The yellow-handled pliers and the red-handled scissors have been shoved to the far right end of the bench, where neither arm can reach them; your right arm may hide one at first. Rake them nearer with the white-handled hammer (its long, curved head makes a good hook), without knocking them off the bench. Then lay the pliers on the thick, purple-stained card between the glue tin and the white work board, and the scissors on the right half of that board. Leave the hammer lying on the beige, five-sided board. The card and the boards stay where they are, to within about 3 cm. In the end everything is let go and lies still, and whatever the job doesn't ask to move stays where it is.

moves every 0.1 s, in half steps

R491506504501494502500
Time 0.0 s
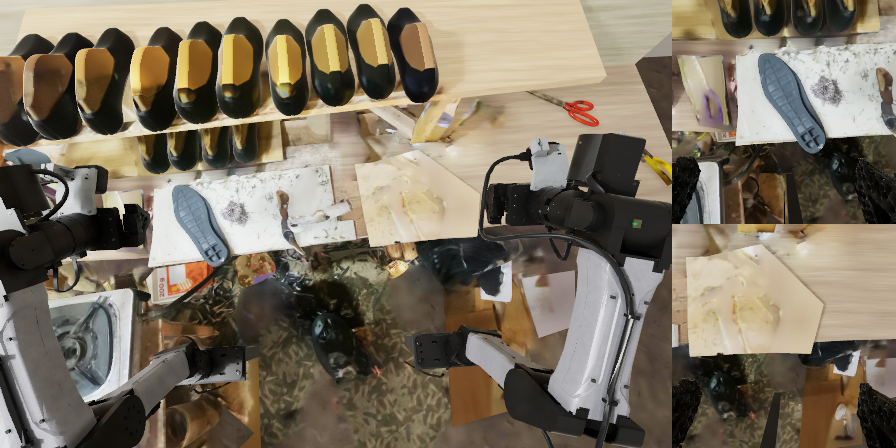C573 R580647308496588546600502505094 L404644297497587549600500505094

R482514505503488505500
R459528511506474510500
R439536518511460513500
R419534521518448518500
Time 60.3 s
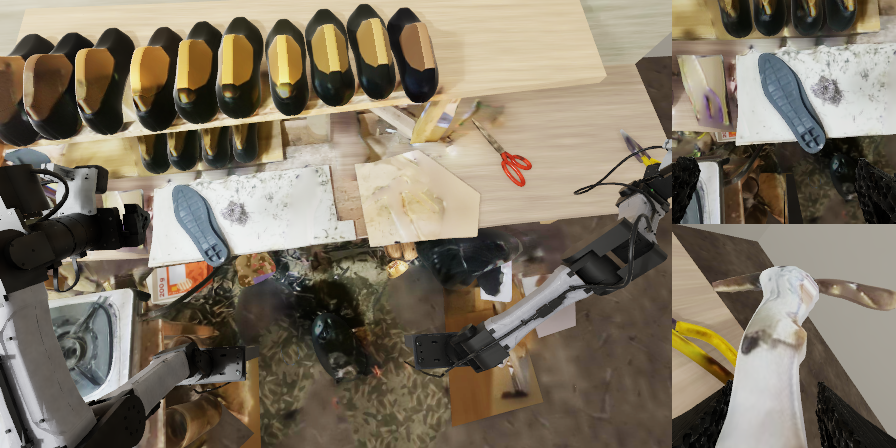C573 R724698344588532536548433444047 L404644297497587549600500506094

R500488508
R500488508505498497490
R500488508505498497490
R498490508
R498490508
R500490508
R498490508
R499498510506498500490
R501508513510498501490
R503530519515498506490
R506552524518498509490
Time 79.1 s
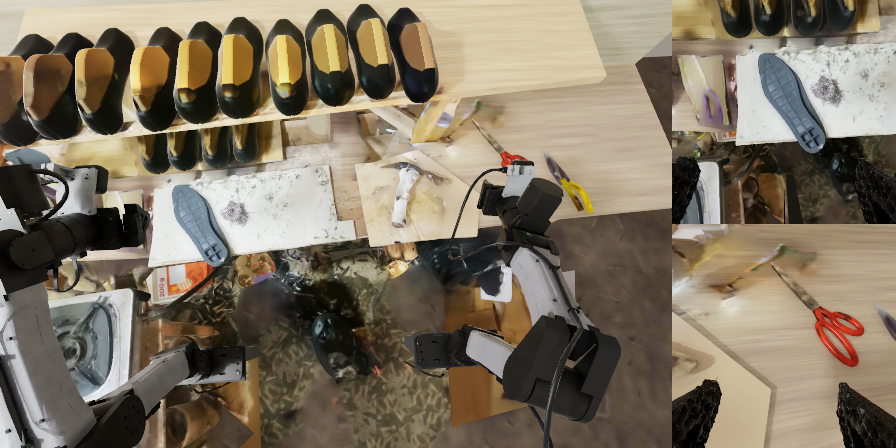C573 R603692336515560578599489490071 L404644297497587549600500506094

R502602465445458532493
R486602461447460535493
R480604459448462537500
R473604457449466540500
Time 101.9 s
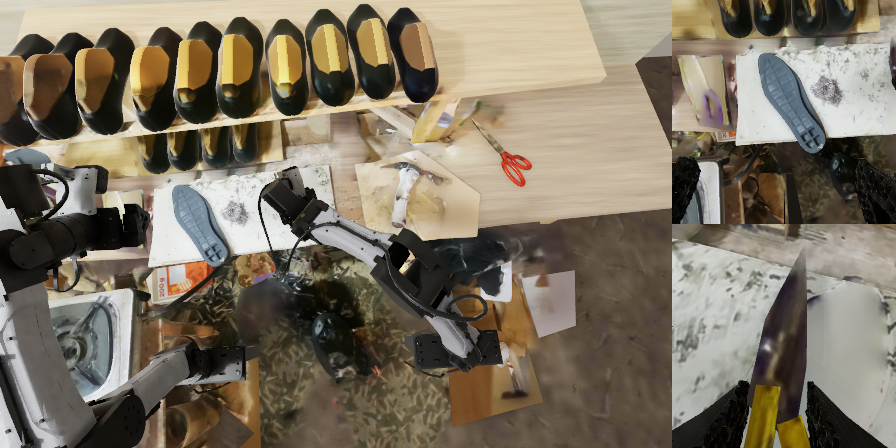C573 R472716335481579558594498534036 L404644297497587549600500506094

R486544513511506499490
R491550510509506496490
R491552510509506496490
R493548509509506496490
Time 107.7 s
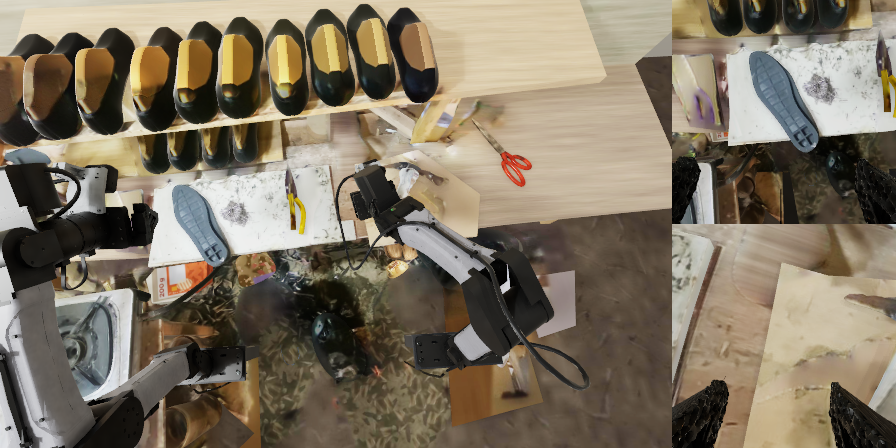C573 R524707335490582557595492529062 L408646298500588548600499503094

R550444506507488510500 L525526524498492501494
R551446504507486510500 L536534533497490503494
R568450501506486510500 L551544541495488503500
R555448505507488510500 L531538536495486503500
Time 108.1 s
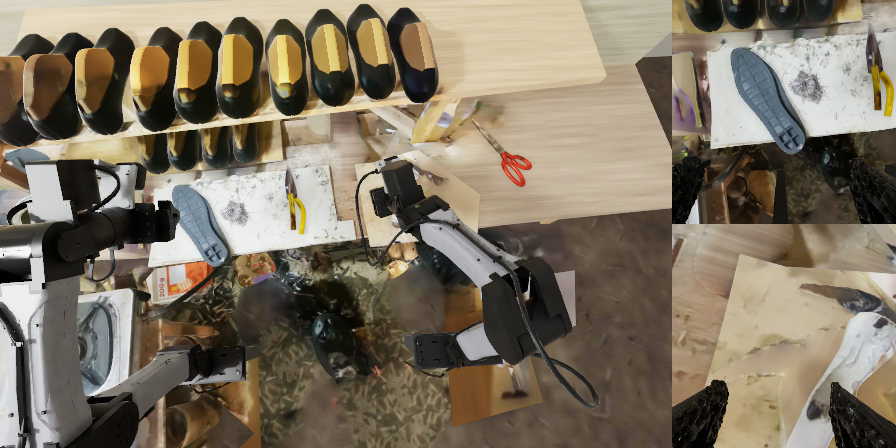C573 R535705336490582556596492529062 L416651301501589545600498502089

R551448502506486510500 L528540539495482503495
R552452498506484510500 L534542543495482503495
R566454496504484509500 L549550547495484503500
R556458493504486509500 L537544539495486503500
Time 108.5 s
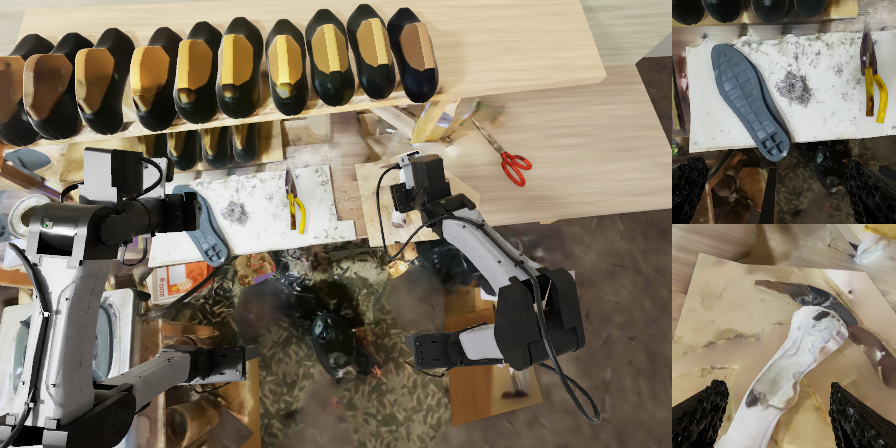C573 R547703338489582556596493528062 L424657306500591541600498505084

R552458492502484507500 L535544539497484503495
R551462487502482507500 L536544541497484503495
R564462487502484507500 L552550546495484503500
R553460488502486507500 L539544538495486503500
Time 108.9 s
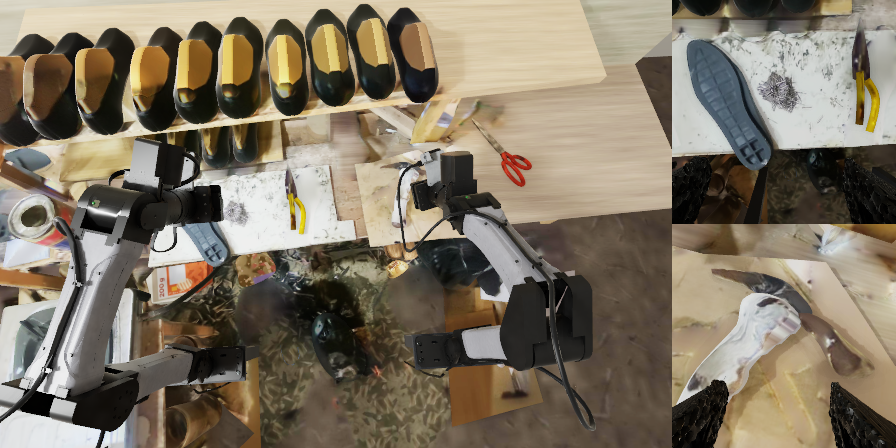C573 R559702339489583555596494529062 L433664311499593537600498508080

R548460493502484507500 L537544539497486503495
R547460497502482509500 L539540540499486504495
R560456507504484509500 L552546546497486503500
R545452511506486508500 L541538539499488504500
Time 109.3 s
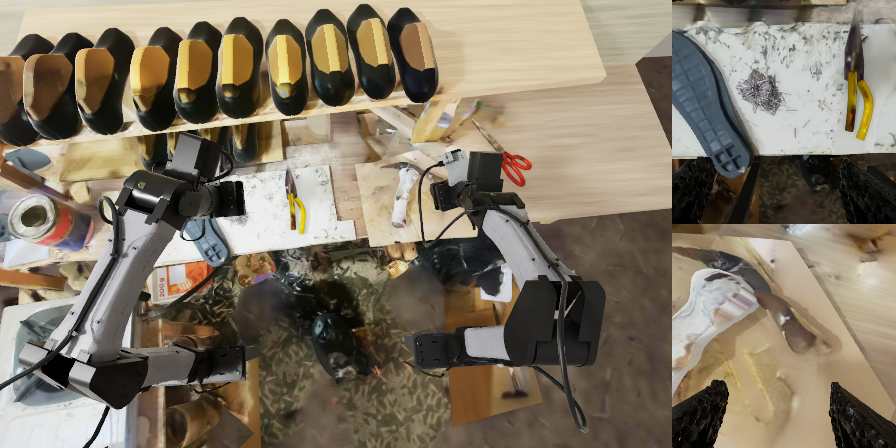C573 R571702338488584553596495529062 L441672315498595532599499511076

R539454523506482508500 L542532543501486502495
R540466528504482507500 L545526548503486503495
R553472534502482509500 L556532553501488502500
R545472523502486507500 L543530545501488502500
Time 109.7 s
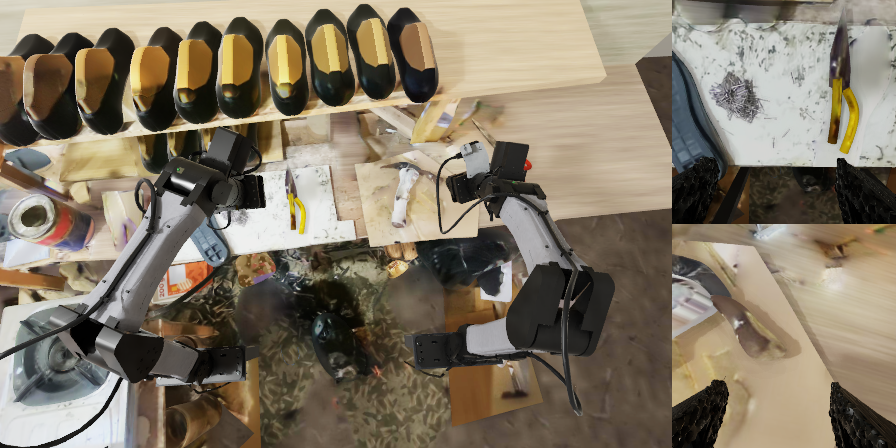C573 R581701343488584553595495531062 L450678320497595530599498514071

R540470528502484507500 L542532541499488504495
R540470534502484507500 L546530544499488504495
R552470544502484509500 L557536549499488504500
R543472531504486509500 L542536535498490506500
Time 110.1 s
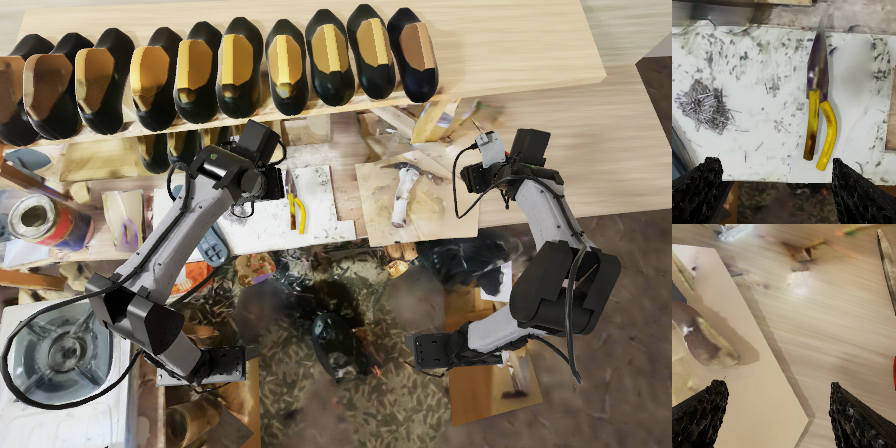C573 R591702349488585552595494532062 L459684327497596527599498517067

R542474528502486509500 L537540529496490505500
R539474530502484509500 L538540534496490505500
R555472542502486509500 L547544540497490503500
R542472528502488509500 L536540529496490505500
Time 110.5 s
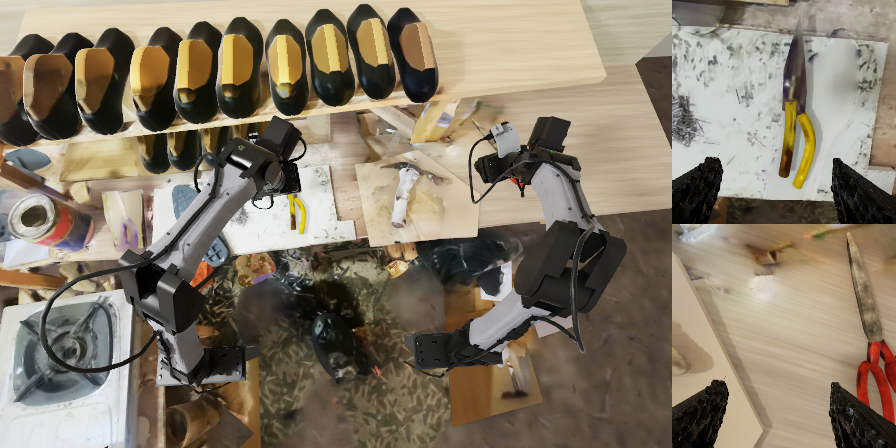C573 R601702356488585550594494533062 L466690332497597525598498519067

R540474526502488509500 L521550514496492507495
R540476528501486511500 L510554509498492506495
R554476538501486511500 L509562513498494506500
R543476525501488511500 L506560510498494506500
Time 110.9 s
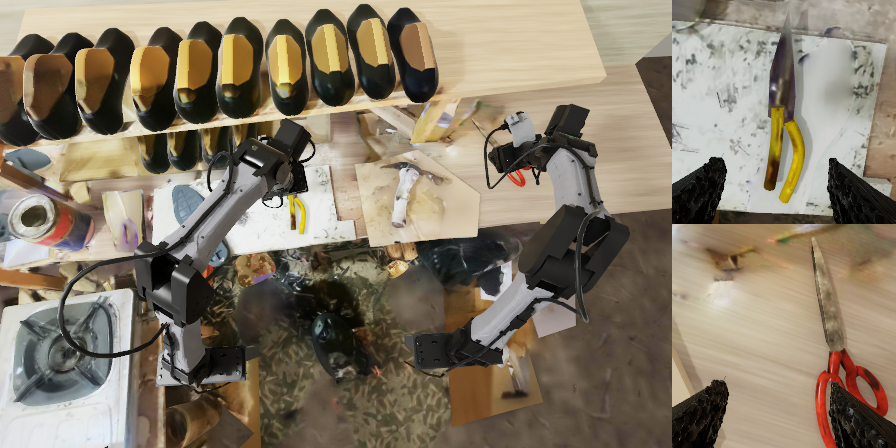C573 R611703363488586550594493535062 L469695334498597525598497521062

R540478520499488510500 L501564504496496507500
R540476522499488512500 L498560499498496508500
R548474534501488511500 L496556499498498508500
R538480519499490512500 L496548499498498508500
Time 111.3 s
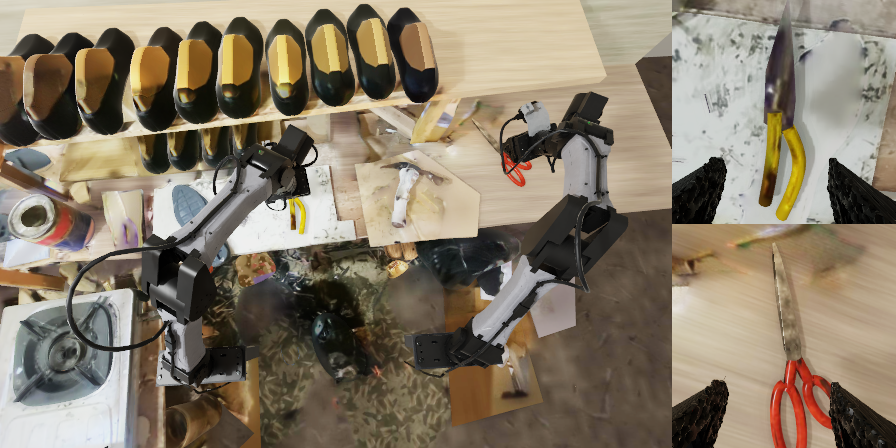C573 R621702370488586549593492536062 L470701334497597524598497522062

R527494506496490513500 L496538501498498508500
R515500500496488513500 L496532499498498508500
R510502503498488514500 L495530496498498508500
R508502500500490515500 L493530494497498510500
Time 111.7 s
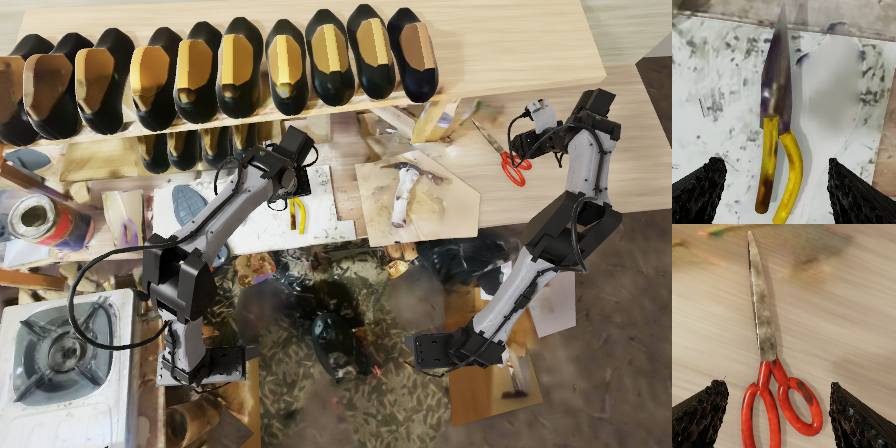C573 R627706372487588547593493537062 L470702335498597525598496522062

R505492497503492513500 L491528493495498509500
R497490495503492513500 L491526493495498509500
R493486496505492512500 L491526495495498509500
R490488497505492512500 L491526495495498509500
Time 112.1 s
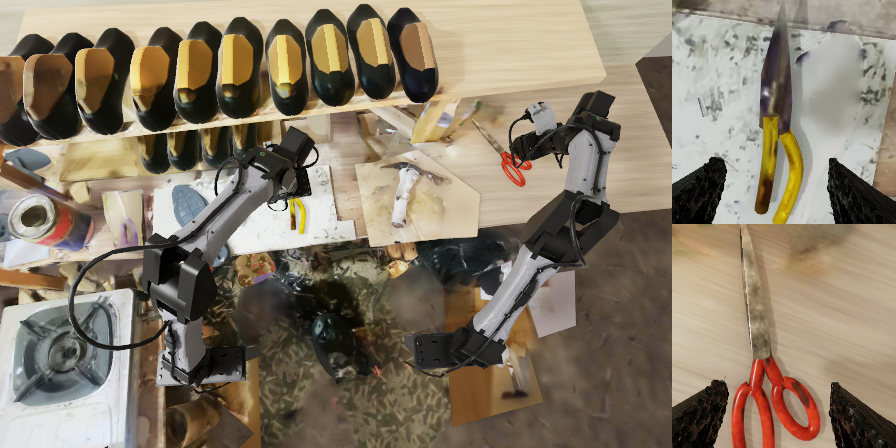C573 R628709372487588545592494538062 L470702335498597525598496522062

R488492497507492512500 L491526495495498509500
R488498497507494512500 L491526495495498509500
R490502497507494512500 L491526495495498509500
R490494497507494512500 L491522495498498508500
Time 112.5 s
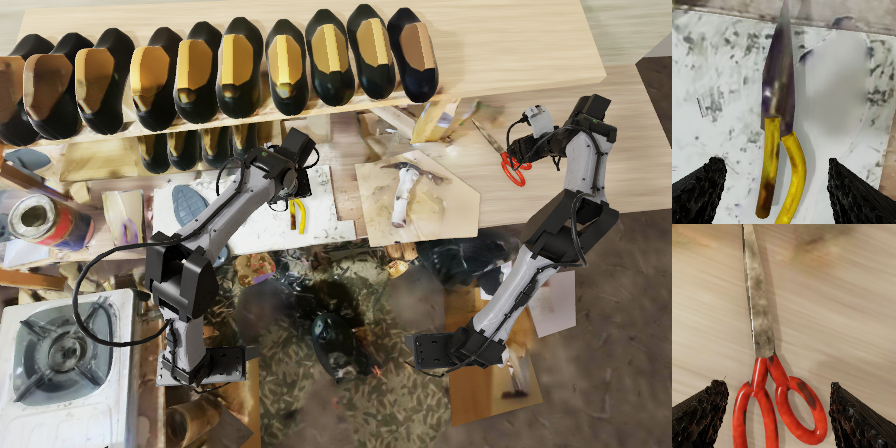C573 R628712372486589544592496538062 L470704335496597524598498522062

R493482502509494511500 L493512496498498506500
R493480502509494511500 L495504496
R492482500507494510500
R492482500507494510500
R492482500507494510500
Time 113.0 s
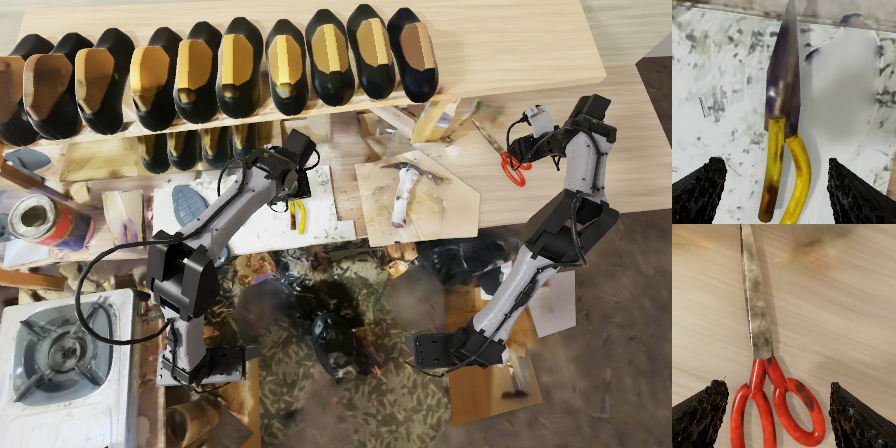C573 R628712372486588545592495538062 L469705334495597524597500522062

R492482500507494510500
R492482500507494512500
R492482500507494512500
R492484498506494510500
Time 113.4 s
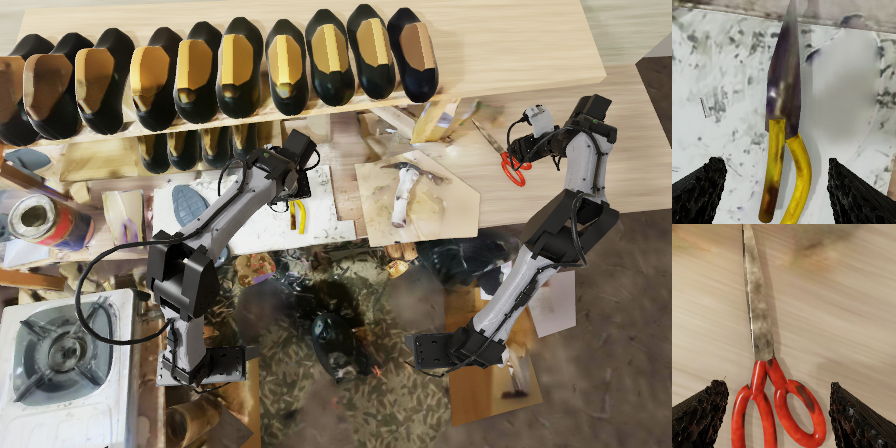C573 R627711372485588545592496538062 L469705334494597524597500523062

R492484498506494510500
R492484498506494508500
R492484498506494508500
R494484498506496508500
R494484498506496508500
R489494503506496510500 L499510502
R486502506505494512500 L498518508499504502500
R477526514503494513500 L496540520500508500500
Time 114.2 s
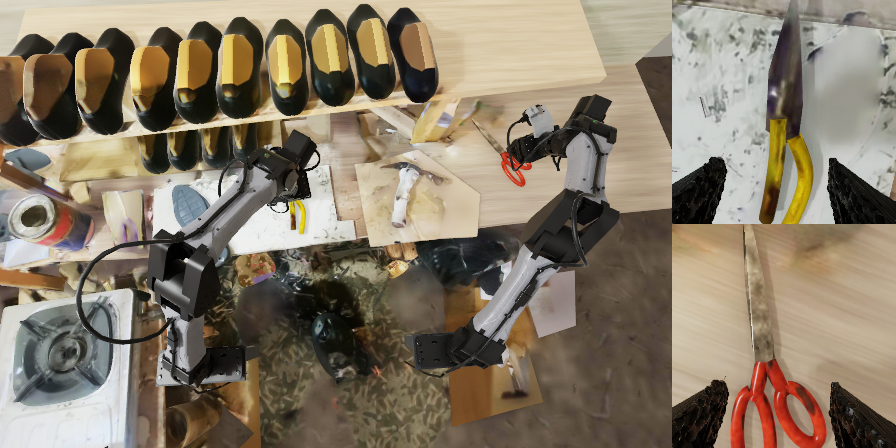C573 R627712372484588545592496539062 L469706334494597523597501522062

R471548523501494517500 L498556531500512500500
R473556523502494515500 L498564535502512499500
R476546525506496514500 L499560533502512499500
R480526526510496509500 L498552529505508497500
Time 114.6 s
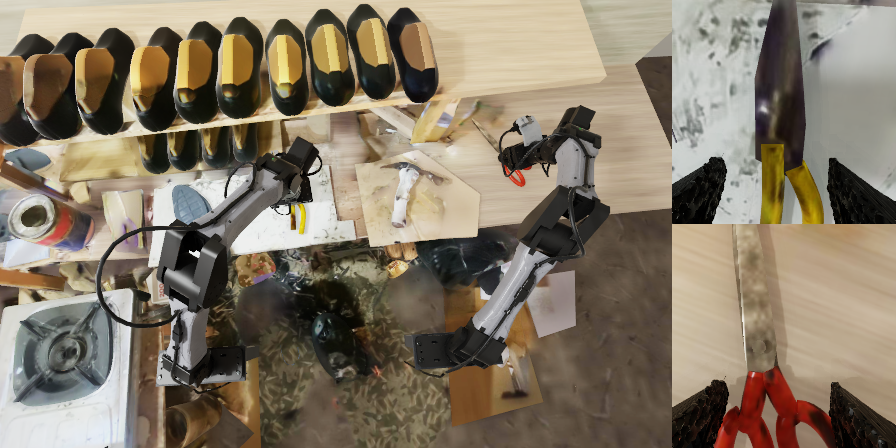C573 R627724373482589542592501539062 L469717336493597521598503518062

R480522526512496510500 L499546525505506495500
R476526518509496511500 L500536521505506495500
R474532511505496512500 L499534518505504495500
R474528505501496511478 L498534514503504497478
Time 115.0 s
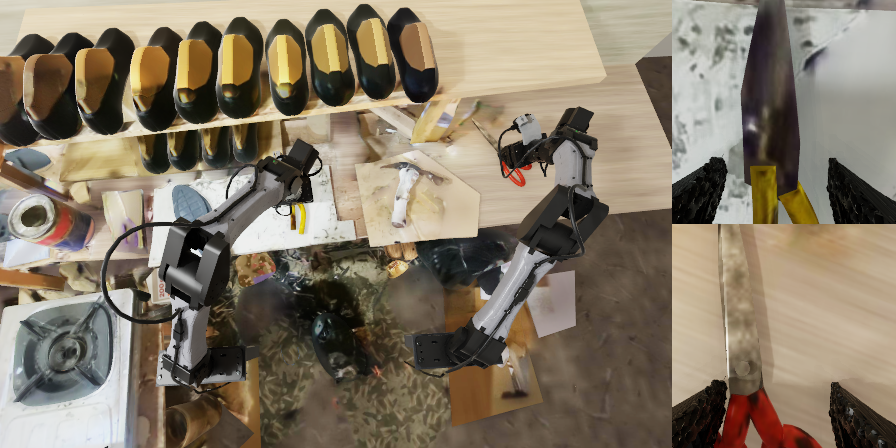C573 R627725376482586547592498539057 L470719338495597524599501517057

R473530499497496510478 L495536511501502496478
R476528495495496509463 L490534506498502499463
R481528493495496509474 L493532502496502499474
R481518493495496509479 L494526500494502498477
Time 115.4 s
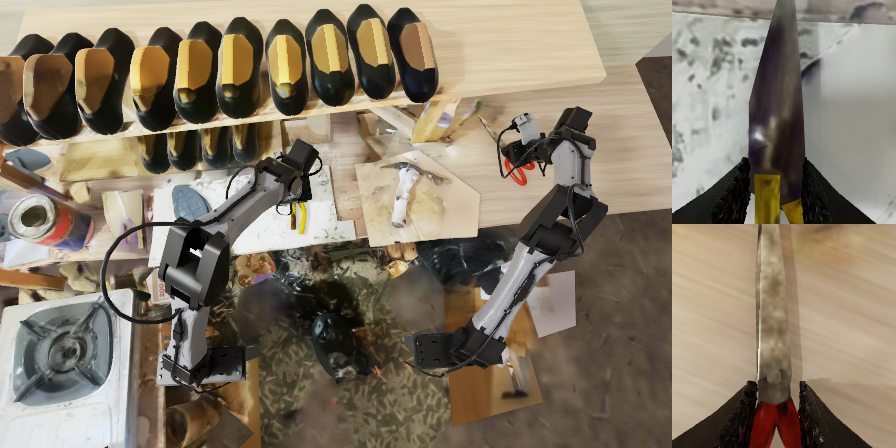C573 R627725377481586548592498540027 L470719339495596526599501517031

R480508490495498509481 L494518500494502498477
R480508490495498509474 L494520500494502498470
R480510490495498509474 L494520500494502498470
R480510490495496509474 L494520500494502498470
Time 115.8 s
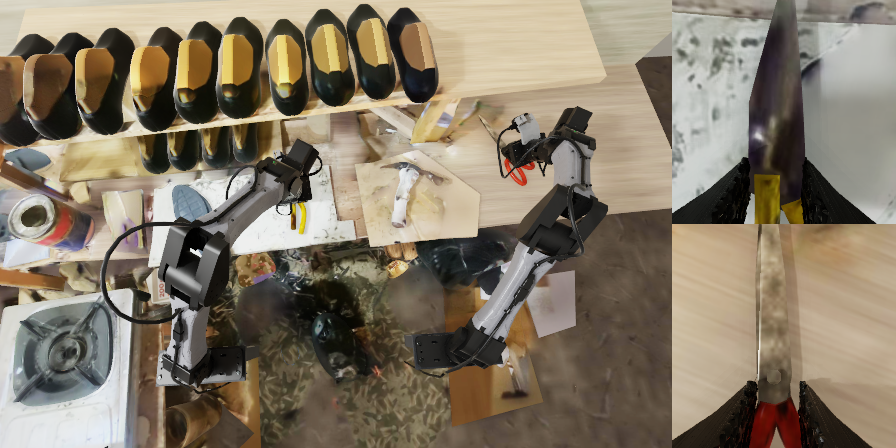C573 R627725377481586548592498540027 L470719339495596526599501517031

R480510490495496509490 L494520500494502498490
R482510491495498509490 L494520500494502498490
R482500489496498507490 L494510498494502498490
R482490489496498507490 L494502498494502498490
R485464485496498505490 L495476495494502498490
R488436484 L495450495
R491408481497500503490 L496422491
R495378482498500499490 L500394494
R501368490 L506392502504502493490
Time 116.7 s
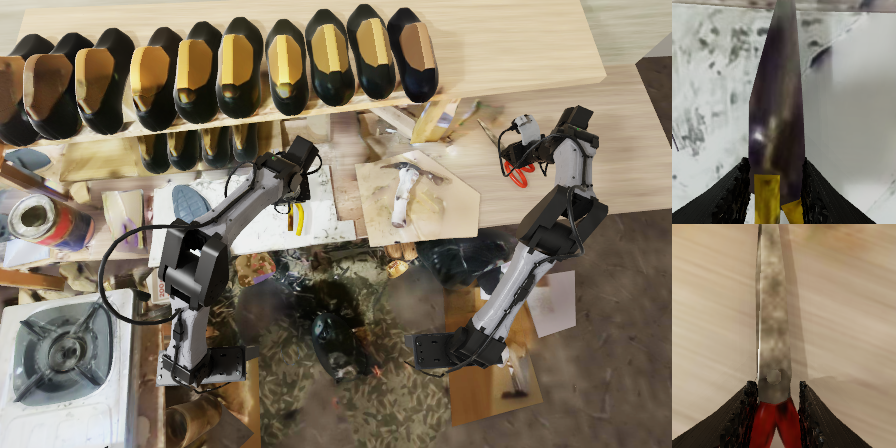C573 R626723374479588543592502539027 L469715337492597522598504517031

R503364497510500494490 L506396502507502491490
R501382496509500496490 L504414501507502491490
R497402495509500498490 L503420503507502491490
R499408498509500498490 L507422510510502488490
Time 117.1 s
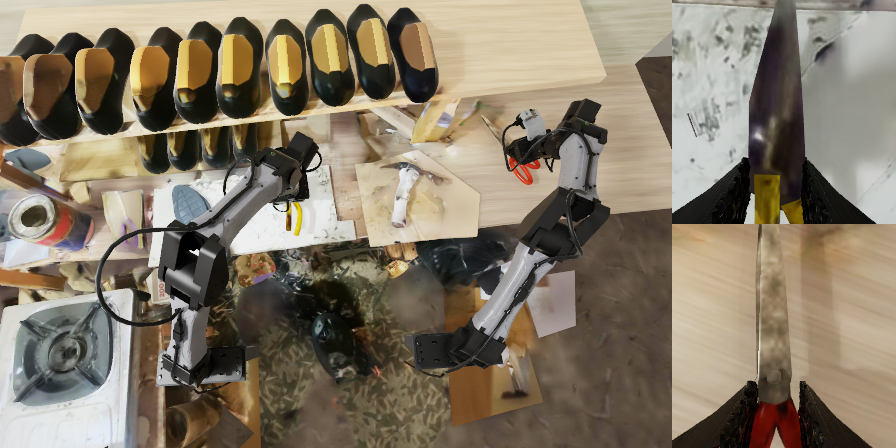C573 R626719373480588542592502539027 L468712336490598519598506517031

R499410502511500497490 L509424513512502489490
R499408504513500497490 L509428513512502489490
R501408504514498496490 L509430513512502487490
R501408504514498496490 L510428515512502487490
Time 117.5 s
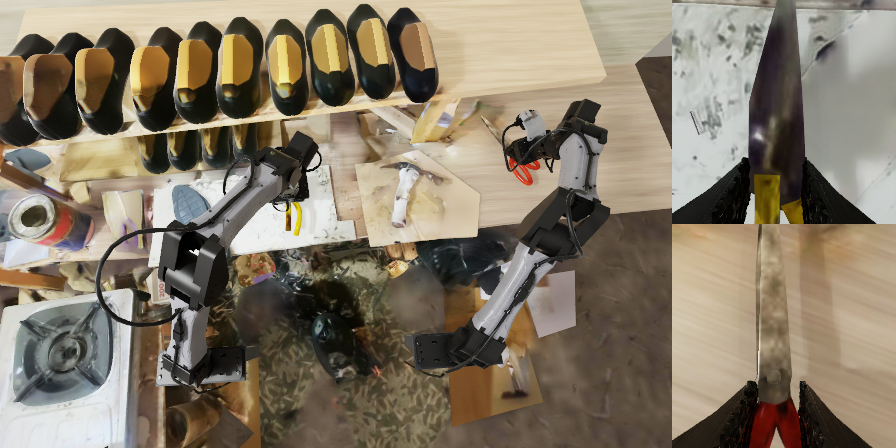C573 R626719373480589542592502539027 L468712335490598519598507517030

R500408506513498497490 L510428515514502487490
R500408506513500497490 L511428513514502487490
R500408506513500497490 L510428515512502487490
R498410506513498497490 L510430515512502487490
R500410506513498497490 L510428515514502487490
R500410506513498497490 L511428513514502487490
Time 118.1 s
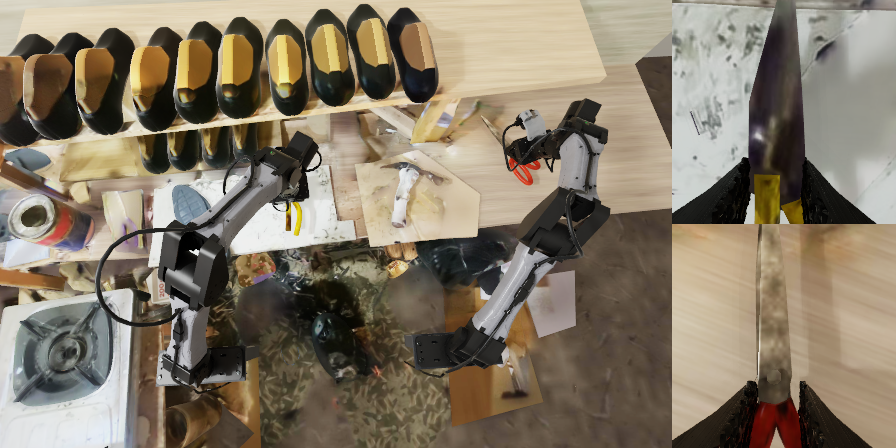C573 R626718373480589542592502539027 L468712335490598519598507517030

R500410506514500496490 L510428515512502487490
R498414506513498497490 L510430515512502487490
R499414504513500497490 L510430515512502487490
R501414504513500497490 L511428513514502487490
R499414504513498497490 L511428513514502487490
R499414504513498497490 L510428515512502487490
R498414506513498497490 L510430515512502487490
R498414506513498497490 L510430515512502487490
R498414506513498497490 L511430513512502487490
R499414504513500497490 L511430513512502487490
R498414506513500497490 L511430513512502487490
R500500500500500500490 L500500500500500500490
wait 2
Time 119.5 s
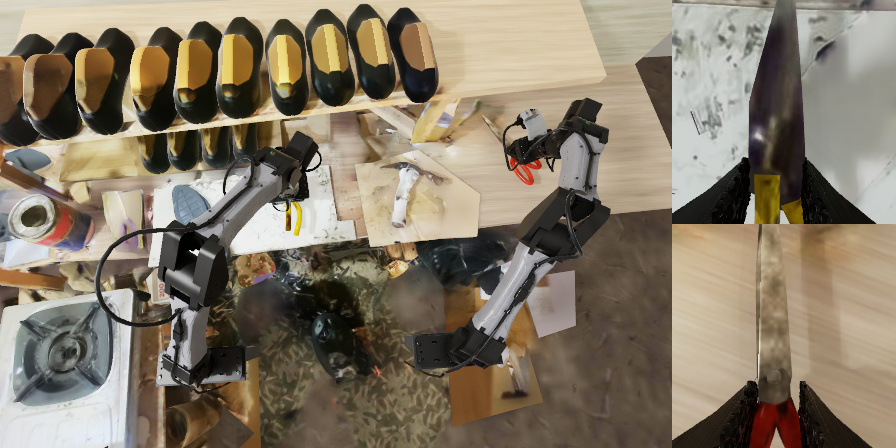C573 R626718373481589542592501539027 L468712335490598519598507517030

R498496499
R496496499
R496494499
R498492501
